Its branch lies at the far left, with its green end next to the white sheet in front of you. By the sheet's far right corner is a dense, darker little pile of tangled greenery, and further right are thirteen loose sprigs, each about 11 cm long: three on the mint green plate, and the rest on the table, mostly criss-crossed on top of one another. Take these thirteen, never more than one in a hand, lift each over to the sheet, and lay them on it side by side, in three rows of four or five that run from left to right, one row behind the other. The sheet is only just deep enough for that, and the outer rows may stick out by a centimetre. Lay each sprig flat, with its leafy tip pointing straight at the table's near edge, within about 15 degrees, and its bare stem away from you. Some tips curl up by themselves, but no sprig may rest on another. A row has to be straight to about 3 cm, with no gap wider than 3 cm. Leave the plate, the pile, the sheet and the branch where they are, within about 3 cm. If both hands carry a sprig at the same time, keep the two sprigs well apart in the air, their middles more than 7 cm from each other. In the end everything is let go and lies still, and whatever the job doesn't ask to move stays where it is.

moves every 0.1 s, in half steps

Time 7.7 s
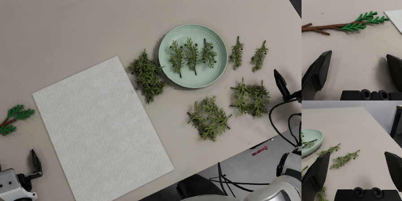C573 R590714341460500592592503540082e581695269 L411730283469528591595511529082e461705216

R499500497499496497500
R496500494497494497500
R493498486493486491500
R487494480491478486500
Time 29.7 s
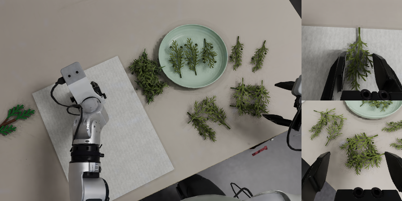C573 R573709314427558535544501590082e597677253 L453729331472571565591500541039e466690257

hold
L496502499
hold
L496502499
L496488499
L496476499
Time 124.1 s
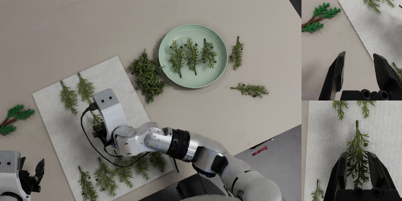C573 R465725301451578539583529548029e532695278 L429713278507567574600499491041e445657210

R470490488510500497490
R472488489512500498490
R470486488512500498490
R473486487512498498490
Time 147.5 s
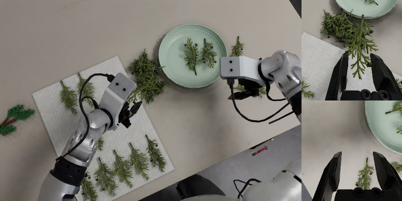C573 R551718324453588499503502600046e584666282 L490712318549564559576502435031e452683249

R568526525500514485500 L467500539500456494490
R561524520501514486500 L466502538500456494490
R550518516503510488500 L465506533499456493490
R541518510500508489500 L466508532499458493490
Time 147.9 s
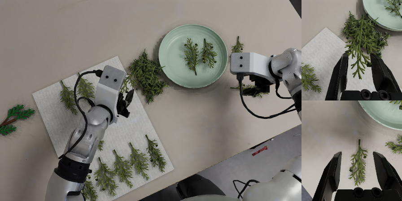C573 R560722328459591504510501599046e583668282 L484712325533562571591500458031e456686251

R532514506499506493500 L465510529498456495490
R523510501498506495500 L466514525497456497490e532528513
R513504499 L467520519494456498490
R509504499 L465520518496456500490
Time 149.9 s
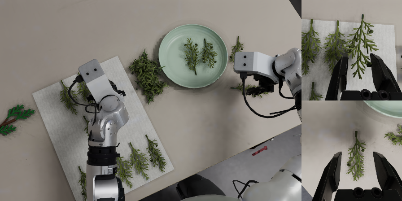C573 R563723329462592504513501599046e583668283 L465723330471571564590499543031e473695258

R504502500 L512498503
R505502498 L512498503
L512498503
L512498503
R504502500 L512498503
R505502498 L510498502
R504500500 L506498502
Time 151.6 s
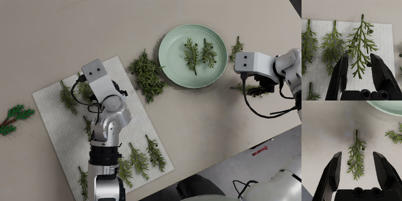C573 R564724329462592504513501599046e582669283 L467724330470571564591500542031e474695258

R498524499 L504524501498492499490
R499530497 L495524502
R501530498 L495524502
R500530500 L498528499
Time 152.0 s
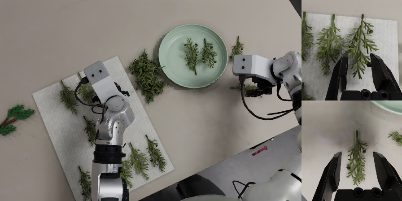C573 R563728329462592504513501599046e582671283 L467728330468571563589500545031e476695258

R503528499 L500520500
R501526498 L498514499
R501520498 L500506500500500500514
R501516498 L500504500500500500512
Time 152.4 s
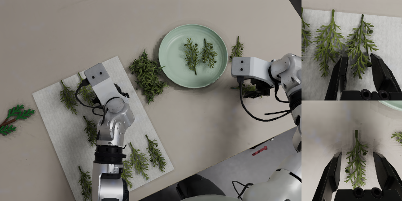C573 R564731329462592504513501599046e580673284 L467731330468571563589500545036e476696258

R501512496501500498460 L500492500499500502510
R501508496500500500460 L500482500
R500494496498500499468 L502468501
R500482496498502499475 L504458501
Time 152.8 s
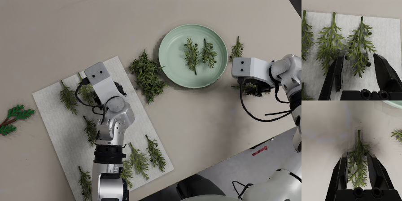C573 R564731329463593505513500599026e581672284 L467728330467571563589501545041e476695258

R497466497498502499475 L502454501
R493456497499500502475 L502454501
R483456500500502506490 L493456501503502497500
R475460499500504511490 L487460499506504496500
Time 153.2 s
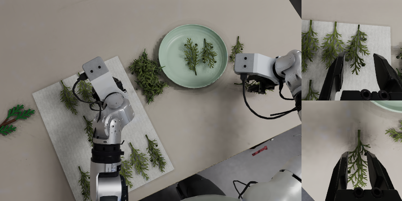C573 R564724329463593505515500599026e583668282 L467721330468570564590500544041e474694259

R450466502503508520490 L476468495510512496500
R432472503504512527490 L471472493517518496500
R415476503505518532490 L465480484517522496500
R415478498500522532490 L473484481517526496500
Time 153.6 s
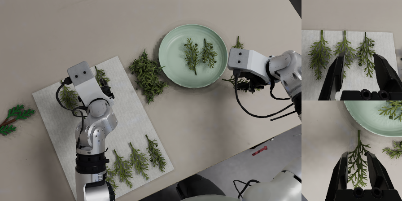C573 R555720329453588509520500598026e584667282 L461717329474566570592496538041e468695255

R428480497500518528490 L479486483512522496500
R426480496499518525490 L481490477510520497500
R421478499499520525490 L481492473510522497500
R426482496497518523490 L477494471507518499500
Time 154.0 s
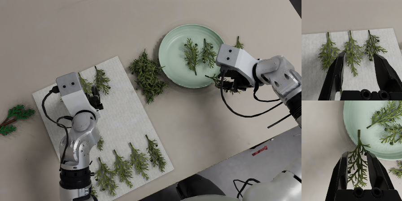C573 R541716329441579517533505594026e584667281 L455717324485562577597493524041e460696246

R422484495496518522490 L479492466507520499500
R419482493496520520490 L481492460508522497500
R432484492496514516490 L477492465507516499500
R432482492495514513490e482526512 L481488462507516499500
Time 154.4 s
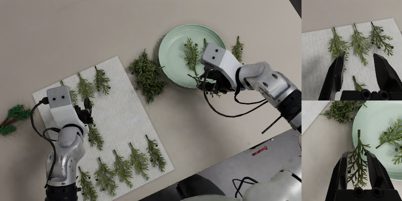C573 R530714328436574521542510590026e582670283 L453717317495560580599492511041e454695238

R426482496495516513490e474530516 L477488454507520499500
R444484495496512511490 L478490463504514500500
R450484495497512507490 L483486461506516500500
R435480496497512507490 L477486450506518502500
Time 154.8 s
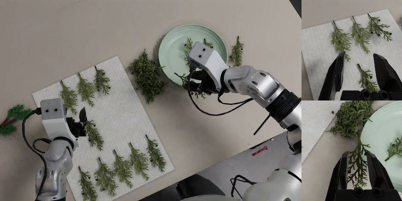C573 R520713328434571525549515586026e578674285 L450717309505559580600492500041e450693229

R420480490494512509490 L466484433502522505500
R423482489495512507490 L471478432502524505500
R429486489495512502490 L474478429500524504500
R429486489496512500490 L474474429500526506500
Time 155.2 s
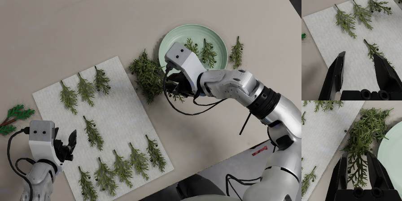C573 R506711326435571528555518582026e570677289 L446717295516562577599494485041e446686217

R431488490496512499490 L475474432499526508500
R431490485496510499490 L473472438497524512500
R432492486498512495490 L478474448496520509500
R429496483496512494490 L478474459496516509500
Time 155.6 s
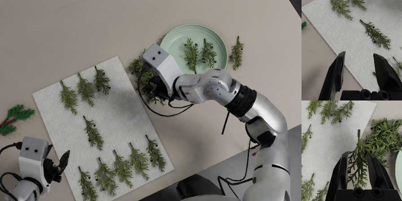C573 R494710324439573531561518577026e559680292 L444715284525566571595496470041e445678209

R429502478495512491490 L481478473499510508500
R435508479494514487490 L481484482500506506500
R432512471495516485490e408520487 L483484493
R436516470496520483490e405520479 L484486498
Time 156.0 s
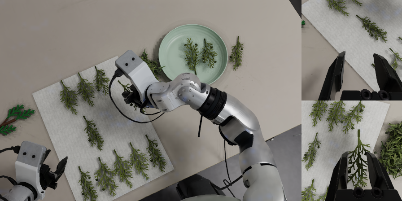C573 R484712321447578534568515571026e547681292 L443714281528567569593497464041e445676207

R439516469495526481490 L484490498
R452518479498530478490 L486490499
R464510481499520487490 L486492499
R469512475498518488490 L485492500500496504500
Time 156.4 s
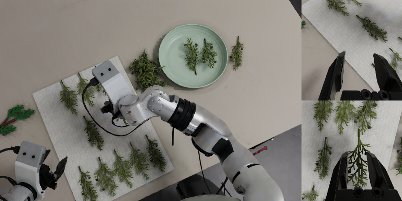C573 R474716315463585538580509559026e531682287 L443714281528567569593497464041e445676207

R474512474498518488490e452502470 L485492500
R467510470497514490490e449500467 L486492499
R475504477499514491490 L486494497
R487502489503514493490 L486492497
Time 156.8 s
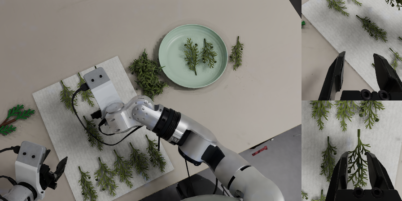C573 R470719311472588538586505550026e524682282 L443714281528567569593498464041e445676207

R487502484502512494490 L486490499
R485500483501506496490 L486492499
R487500484501506496490 L486492499
R486498481501504496490 L486492499
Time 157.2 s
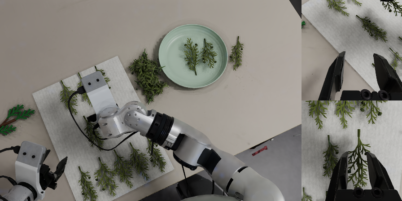C573 R470721309478589539590502544026e521681280 L443714281528567569593498464041e445676207

R486498481501504496490 L486492499
R487496484503502497490 L486492499
R488496487503502497490 L485492500
R487494489 L487494499
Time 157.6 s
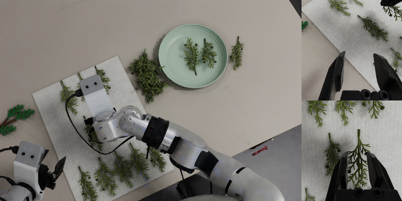C573 R469721308482590540591500540026e519681279 L442713281527567569594499465041e445675207

R490492494 L492496499
R490492494504494501490 L494496500
R490490494504494501490 L496496500
R490490494504494501490 L496498500
R488490491503494503490 L496498500
R488490491503494503490 L496496500
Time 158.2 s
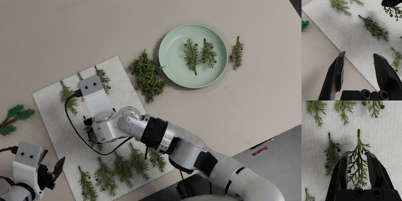C573 R469721307483590540591500540026e519680278 L442713281527567569594499465041e445675207

R488490493503496503490 L496498500
R490494492 L496498500
R490496492 L496498500
R490494492504494501490 L496498500
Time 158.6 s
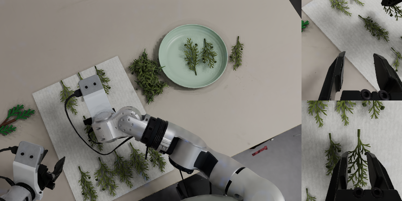C573 R469721308483590540592500540026e519680278 L442713281527567569594499465041e445675207

R490494492504494501490 L496498500
R488494491504494501490 L496498500
R490494492 L496498500
R490494492
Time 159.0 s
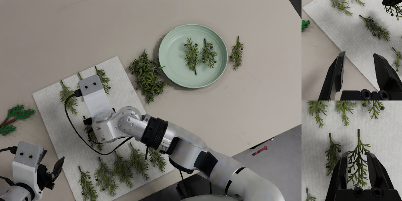C573 R469721308482590540592500540026e519680278 L442713281526567569594499466041e445675207

R491494490
R491494490
R490494492
R490496492
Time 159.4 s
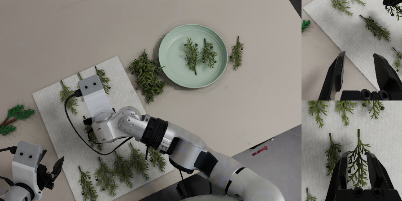C573 R469721308482590540592500540026e519681278 L441713281526567569594499466041e445675207

R490496492
R490496492
R490494492
R490494492
R490494492502494501490
R490492492504494501490
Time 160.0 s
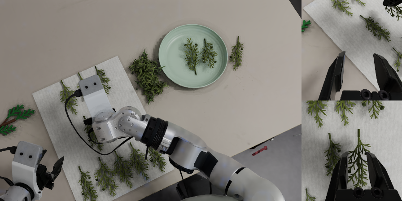C573 R469721308483590540592500540026e519681278 L441713281526567569594499466041e445675207

R487500489504494501490
R484506487504494501490
R483514489504494501490
R484520487502492501490
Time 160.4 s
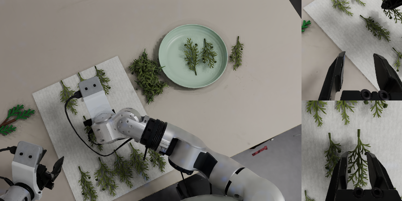C573 R468724307483590540592500540026e519681278 L441713281526567569594499466041e445675207

R485518490504492501490
R488518491504494501490
R488514491504494501490
R490516492504494501490
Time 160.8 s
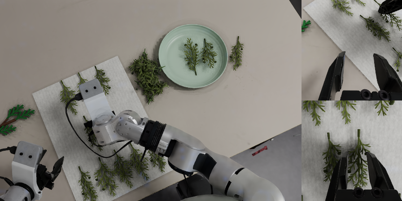C573 R468727307482590540591500541026e518681277 L441713281526567569594499466041e445675207

R491512490504494500490
R491508490504494501490
R489502489502494501514
R487498489502494501514
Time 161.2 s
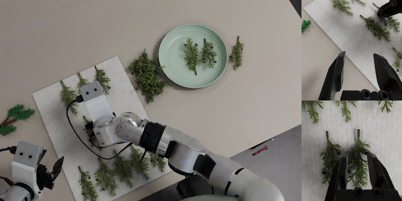C573 R468729307482590540591500541032e518682277 L441713281526567569594499466041e445675207

R488494491502496501511
R487492490504494501500
R486492492504494501500
R486492492504494501500
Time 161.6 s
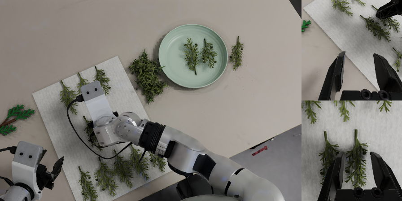C573 R468730307483590540591499541038e518681277 L441713281526567569594499466041e445675207

R486492492504494501500
R487478490504494501500
R487466490504494501500
R485452490503492503500
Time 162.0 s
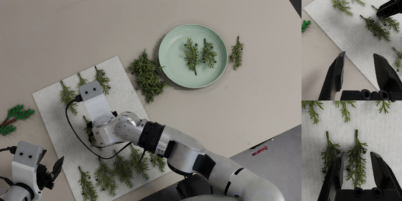C573 R468727307483590540591499541038e518681277 L441713281526567569594499466041e445675207

R487444490503494503500
R491444501503494503500
R496446509505494504500
R512456530509496504500
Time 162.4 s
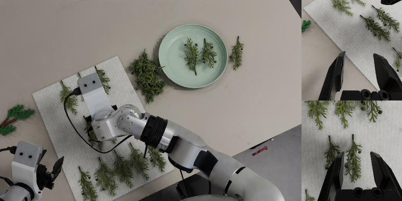C573 R469719310483589542591499541038e519679279 L441713281526567569594499466041e445675207

R522464547513498505500
R513476533509496504500
R518480535509496504500
R522480541512496503500
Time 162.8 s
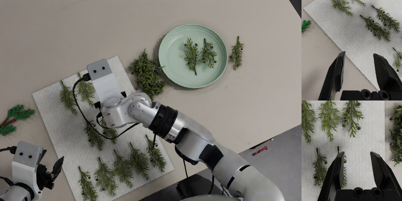C573 R474716317483587546592498539038e523679283 L441713281526567569594499466041e445675207

R527474552514496503500
R530476549511496504500
R536478549511498504500
R534478546511498504500
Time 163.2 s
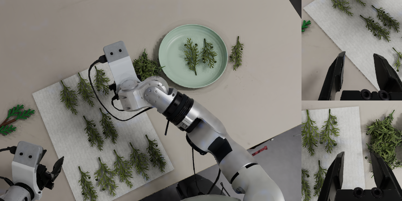C573 R484713330483583552593496536038e530678288 L441713281526567569594499466041e445675207

R541484544509498504500
R547486544509500506500
R549488543507500505500
R549490539507500505500
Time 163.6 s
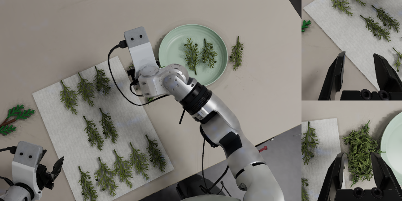C573 R494712339483581556595497532038e538678291 L441713281526567569594499466041e445675207

R549494534505500504500
R549496533505502504500
R551496529504502506500
R557498529504502506500
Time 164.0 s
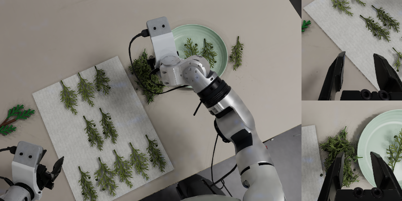C573 R506712346485580558596498528038e545679293 L441713281526567569594499466041e445675207

R554500526502502505500
R554502521503502503500
R559508519503502503500
R555508518504502501500
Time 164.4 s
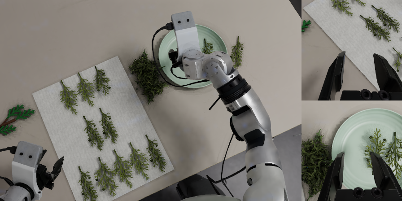C573 R518714350486580558597500523038e553679293 L441713281526567569594499466041e445675207

R557506518504504501500
R552508514503502503500
R542508513501502503500
R530504510504500501500
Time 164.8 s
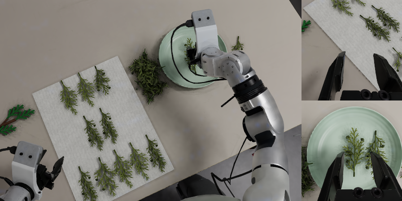C573 R530716353488580559598500519038e560679292 L441713281526567569594499466041e445675207

R527504508504502501500
R527504507
R513502505
R509500504
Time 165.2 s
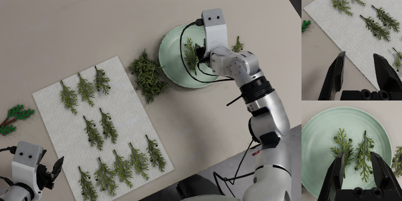C573 R535717355489579560598501517038e563679291 L441713281526567569594499466041e445675207

R510502502503500499500
R513504501
R508502501
R507498505
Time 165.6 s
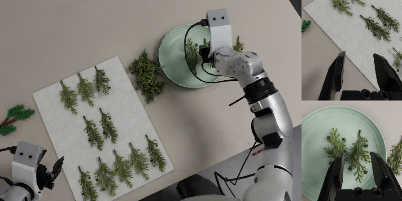C573 R539718355490579561599500516038e564679291 L441713281526567569594499466041e445675207

R504500501
R506502502
hold
hold
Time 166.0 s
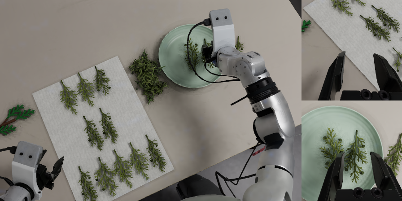C573 R540718355490579561599500516038e565679291 L441713281526567569594499466041e445675207

R494498500
R494498500
R494498500
R494498500
R494498500
R494498498
R494498500
R494498500
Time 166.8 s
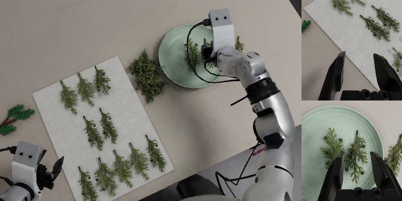C573 R540718355489579561599500517038e565679291 L441713281526567569594499466041e445675207

R496500499
R496498500
R496498500
R496498500
R496498500
R496498500
R496498500
R496498500
R496498500
R496498499
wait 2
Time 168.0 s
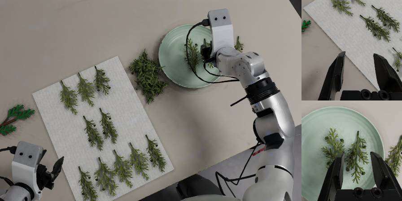C573 R539718355489578561598500518038e565679291 L441713281526567569594499466041e445675207

hold
hold
R502512501500502500500
R502522501
